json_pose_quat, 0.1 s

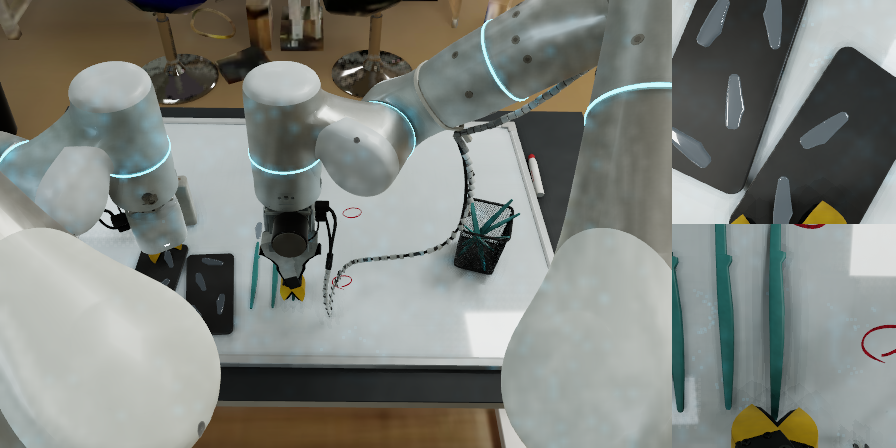R 577 80 29, -10 1 -99, -2 -100 -1, 6. L 671 304 30, 0 0 -100, -38 92 0, 23. Camera 61 34 836, 64 -3 -77, -3 -100 1
{"right": {"position": [0.577, 0.080, 0.029], "rotation": [0.004, -0.999, 0.008, 0.051], "gripper": 0.006}, "left": {"position": [0.671, 0.304, 0.030], "rotation": [0.002, -0.194, 0.981, 0.000], "gripper": 0.023}}

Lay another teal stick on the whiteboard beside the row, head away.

{"right": {"position": [0.577, 0.080, 0.028], "rotation": [0.004, -0.999, 0.009, 0.052], "gripper": 0.000}}
